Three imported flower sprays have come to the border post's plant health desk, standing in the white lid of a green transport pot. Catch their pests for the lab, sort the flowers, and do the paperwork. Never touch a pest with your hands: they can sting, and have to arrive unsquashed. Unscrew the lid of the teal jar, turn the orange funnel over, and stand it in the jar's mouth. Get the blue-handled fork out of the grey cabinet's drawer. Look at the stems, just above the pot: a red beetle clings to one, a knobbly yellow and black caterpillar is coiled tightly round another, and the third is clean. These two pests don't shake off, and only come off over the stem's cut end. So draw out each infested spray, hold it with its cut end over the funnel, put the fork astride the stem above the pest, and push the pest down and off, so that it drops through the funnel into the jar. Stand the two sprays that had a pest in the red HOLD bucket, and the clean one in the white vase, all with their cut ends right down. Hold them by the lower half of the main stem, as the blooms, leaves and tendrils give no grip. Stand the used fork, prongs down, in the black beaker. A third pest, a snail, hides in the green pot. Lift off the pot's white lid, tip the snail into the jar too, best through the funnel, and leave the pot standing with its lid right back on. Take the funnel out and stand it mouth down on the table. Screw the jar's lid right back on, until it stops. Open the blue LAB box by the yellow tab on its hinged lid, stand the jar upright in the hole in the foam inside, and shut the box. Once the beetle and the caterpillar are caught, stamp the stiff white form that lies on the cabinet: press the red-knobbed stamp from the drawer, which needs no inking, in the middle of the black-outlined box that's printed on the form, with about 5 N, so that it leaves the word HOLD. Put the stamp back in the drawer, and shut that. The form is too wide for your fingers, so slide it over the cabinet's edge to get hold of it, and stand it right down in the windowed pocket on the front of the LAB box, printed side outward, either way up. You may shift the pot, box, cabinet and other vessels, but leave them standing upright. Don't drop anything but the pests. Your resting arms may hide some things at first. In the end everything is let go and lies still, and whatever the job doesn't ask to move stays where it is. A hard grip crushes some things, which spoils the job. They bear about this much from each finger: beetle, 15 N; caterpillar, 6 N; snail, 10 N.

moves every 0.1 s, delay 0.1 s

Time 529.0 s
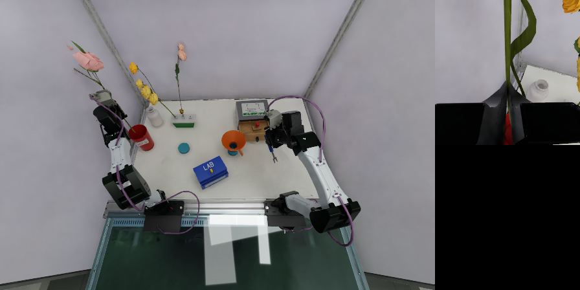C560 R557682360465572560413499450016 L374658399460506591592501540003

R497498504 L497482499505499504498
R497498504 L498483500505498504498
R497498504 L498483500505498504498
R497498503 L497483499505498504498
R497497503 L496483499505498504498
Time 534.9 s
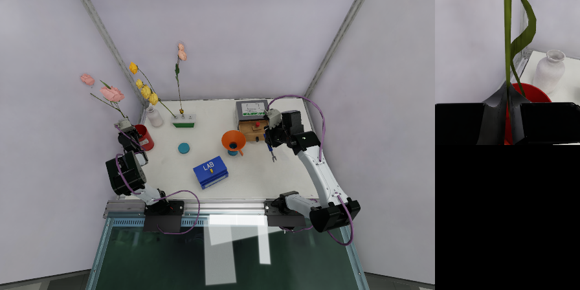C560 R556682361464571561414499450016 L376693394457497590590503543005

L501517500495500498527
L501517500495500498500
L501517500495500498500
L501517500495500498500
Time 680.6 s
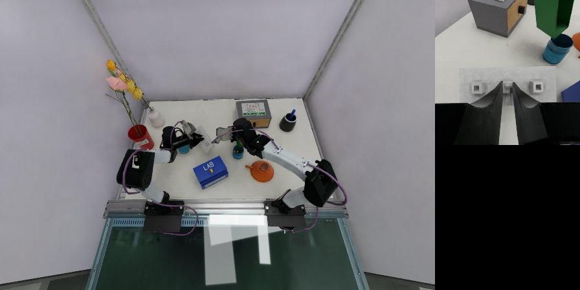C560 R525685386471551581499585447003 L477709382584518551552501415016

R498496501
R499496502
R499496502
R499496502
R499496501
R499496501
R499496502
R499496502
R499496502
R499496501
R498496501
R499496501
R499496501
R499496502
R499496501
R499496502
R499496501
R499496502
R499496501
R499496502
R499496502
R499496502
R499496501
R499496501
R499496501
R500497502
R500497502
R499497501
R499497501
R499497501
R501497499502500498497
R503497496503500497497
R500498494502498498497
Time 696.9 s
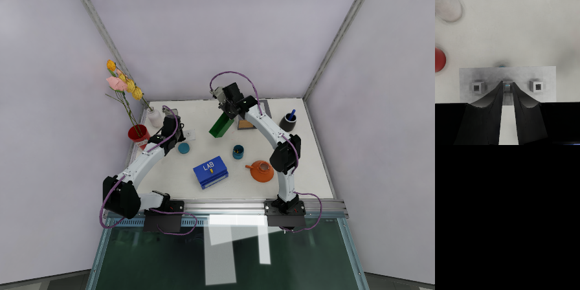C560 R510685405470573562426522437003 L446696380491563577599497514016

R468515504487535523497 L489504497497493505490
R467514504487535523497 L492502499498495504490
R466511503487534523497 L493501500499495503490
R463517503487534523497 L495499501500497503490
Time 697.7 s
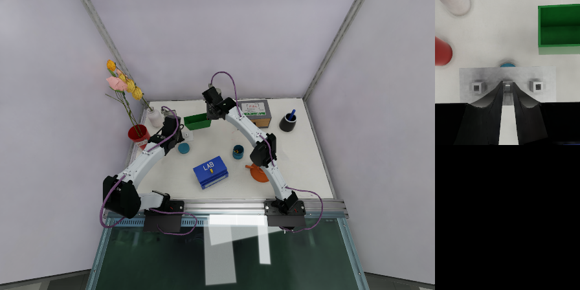C560 R486697407473575561404476487003 L444697379486564575598499519016

R496538507502511508497 L496498501500498502490
R491525512506508508497 L496499501
R485518516509506508497 L496500500499498502490
R485508517510504508497 L496500500499498502490
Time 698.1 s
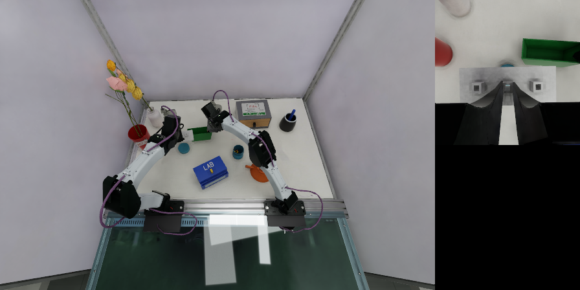C560 R486722404479581555403477498003 L444696379487564576598499519016

R489512513508503506497 L496500500499498502490
R495516508505503503497 L496500501500498502490
R499516506503503502497 L496500501500498502490
R499512506503503502497 L496500501
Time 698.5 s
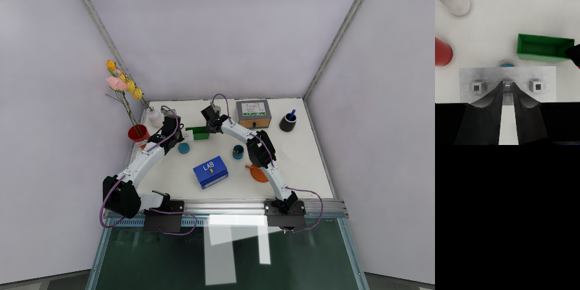C560 R483726407476577559404472497003 L444696379487564575598499519016

R499512506503503501497 L496500501
R500510505502503501497 L496500501
R502509503501503500497 L496500501
R502509502 L497500501
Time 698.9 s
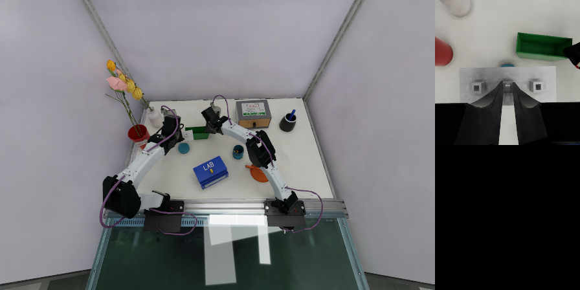C560 R482727408475575561405470497003 L444696379486564575598499519016

R503509502 L497501501
R503509502501503499531 L498501500
R503509502501502499531 L498501500
R504510501500502498526 L498502500
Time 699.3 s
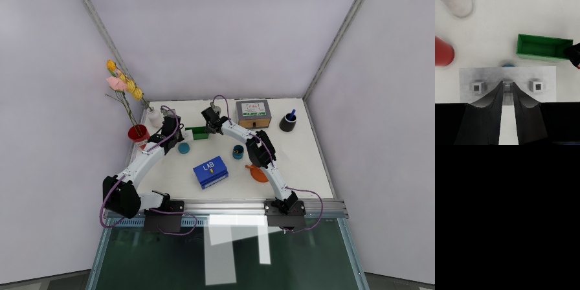C560 R481726408474574562405469497019 L443696379485564576598499519016

R507513498499502496500 L498502500
R508515496497502495500 L499502500
R509515496497502495500 L499502500
R509515495497502495500 L498502500
R509514500499500495500 L499502500
R510512504500499496500 L499502500
R510512504500499496500 L499502500
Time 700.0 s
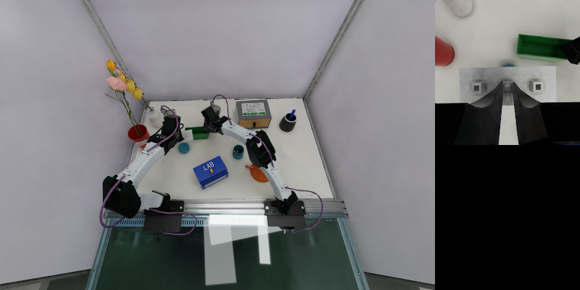C560 R480725410472572564406466497033 L443696379485564576598500520016

R511514502499499495500 L499502500
R510516499498499494500 L499502500
R511517498497499494500
R515506484495500493500
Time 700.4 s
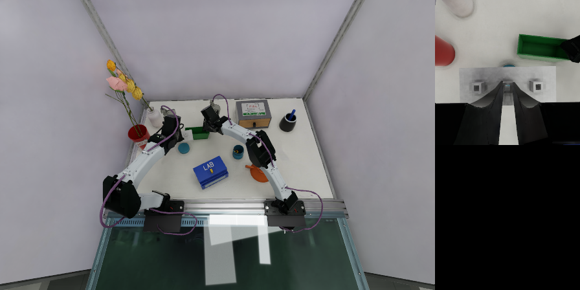C560 R479724411471570565406465496033 L443696379485564575598500520016

R520495471494502492500
R524488464494502492500
R526478463495502493500
R520467465498501495500 L509503510501500500490
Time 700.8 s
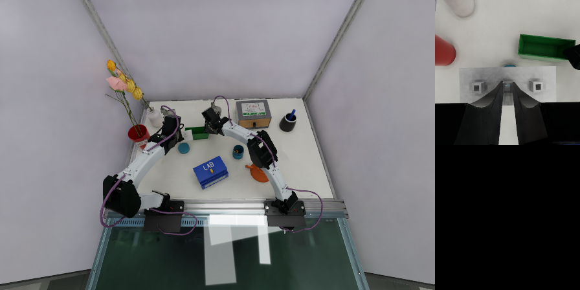C560 R482724405473573562405468497033 L443696379484564575598501520016

R517466466499501495500 L517506521502500500490
R531472468499496495500 L533510536502505499490
R545477470500492494500 L548511546503511497490
R568483472501487492500 L553503553504512496490
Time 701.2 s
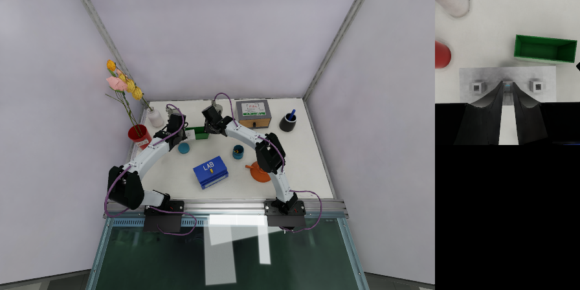C560 R484711397470572563406466494033 L447701384484566573598504519016

R578481478504483493500 L555495555505513496490
R585480482508481492500 L549493547504512496490
R583481482511478492500 L542496537501510498490
R577482478513476491500 L530510523500509498490
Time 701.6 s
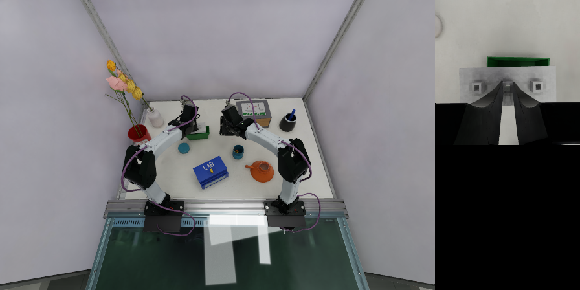C560 R508704390466571562406471482033 L461703400491566575599503510016

R572484474514474490500 L523522515500507498490
R572487469514474489500 L509524504501505498490
R571490464512474487500 L500519500503503497490
R563492464511477488500 L499513497502503497490
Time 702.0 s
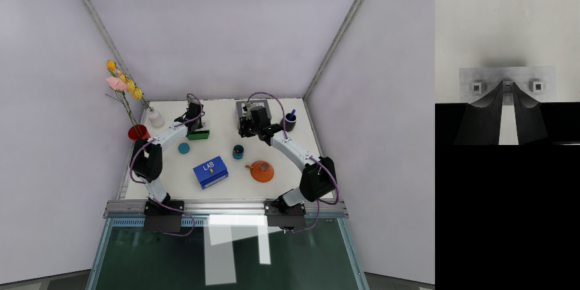C560 R532695383459563566410480463033 L466707405493565575600502507016

R555494466508479489500 L501506498502503497490
R541503469503482491500 L503497501503503497490
R531510472499485492500 L503496501503503497490
R516519477495488494500 L502498499502503498490
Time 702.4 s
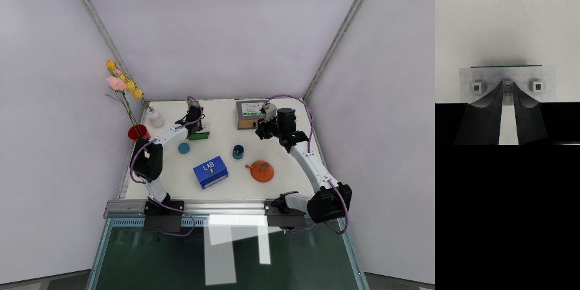C560 R550685378454554570414493449033 L466710405494565576600502507016

R506523480493491495500 L502499498501503498490
R501524484492493496500 L502496499501502498490
R501523486492495497500 L503494500
R502519495495497497500 L503494500
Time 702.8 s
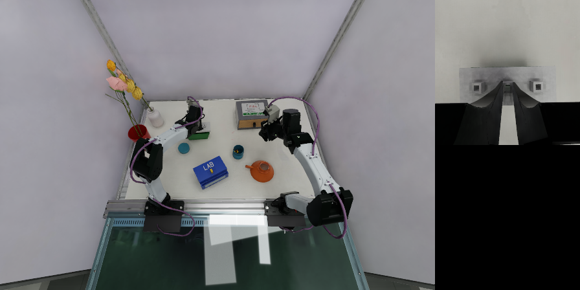C560 R552685375452555568417497444033 L466710405494565576600502507016

R503516504498498496500 L503494500
R503516504498498496500 L503494500
R504516504498499497500 L503494500
R504517501497499497500 L503494500
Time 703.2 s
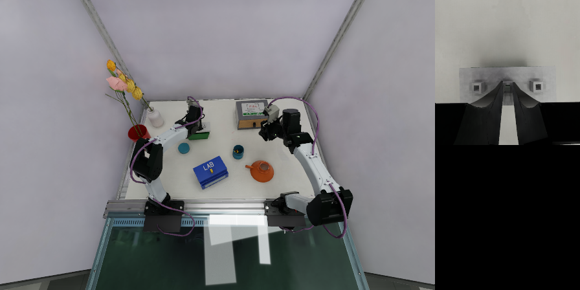C560 R552685376451554569418498443033 L466710405494565576600502506016

R504517500496499497500 L503494500
R504519499495499497500 L502494501
R504519498495499497500 L501494501
R504519498495499497500 L500494501
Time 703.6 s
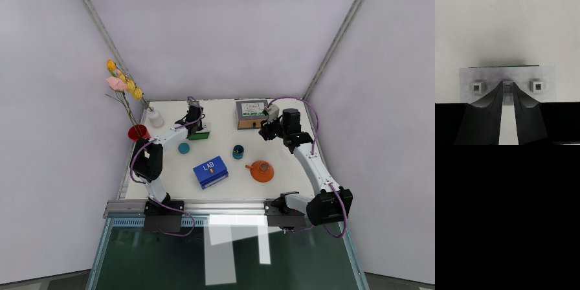C560 R552684377451553569418499443033 L467710405496565576600501505016

R504519498495499497500 L500494501
R504519498495499497500 L499494501
R504519498495499497500 L499493501
R503518498495499498500 L499493501
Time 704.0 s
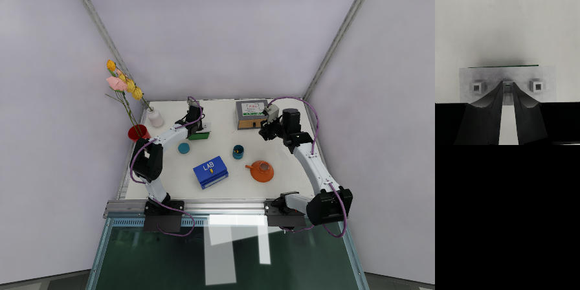C560 R552685377451554569418499443033 L467710405496565576600500505016

R503515497495500498500 L499494501
R502508497497500499500 L499493501
R501504497 L499493501
R501503497 L499493501
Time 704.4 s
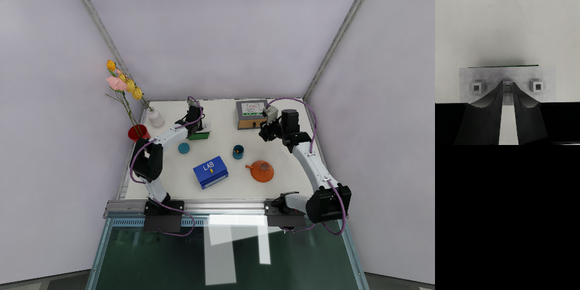C560 R553688377452556567418499442033 L467710405496565576600500505016

R501503497 L499493501
R501503497 L499493501
R501503497 L499493501
R501503497 L499494501
R501503497 L499496501
R501503497
R501503498
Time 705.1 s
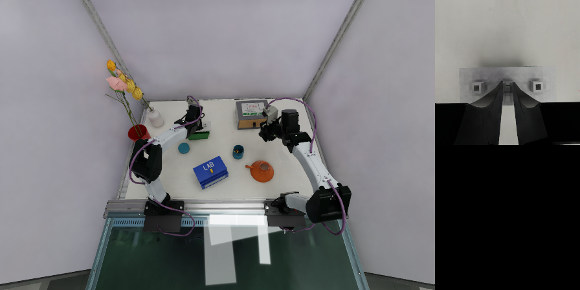C560 R553688377452557567418499442033 L467708405497564577600500505016

R500502498 L499502500
L500502500
hold
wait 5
L498515498498499500490
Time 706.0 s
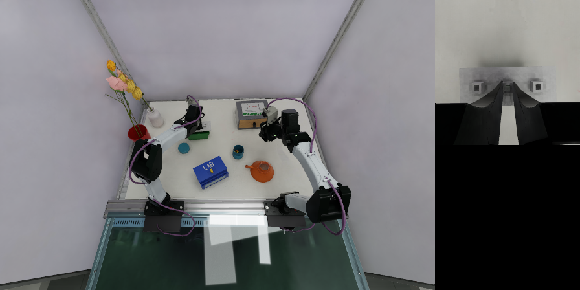C560 R553689376452557567418499442033 L467708405496564577600500505016

L497528496496498499490
L497534495496498499490
L497539494496499499490
L497542493495499499490
L499542494496499499490
L499539496496499499490
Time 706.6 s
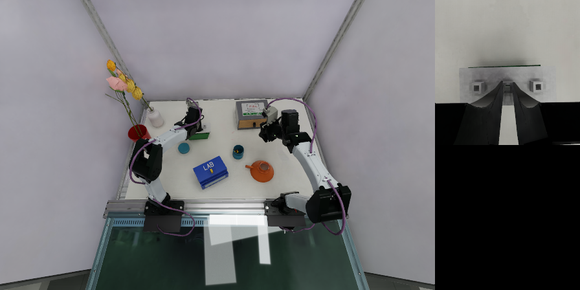C560 R553689376452558566418499442033 L466712404496564576600499505016

L500536496496499499490
L500531496496499499490
L499527495497499499490
L498526494496499500515
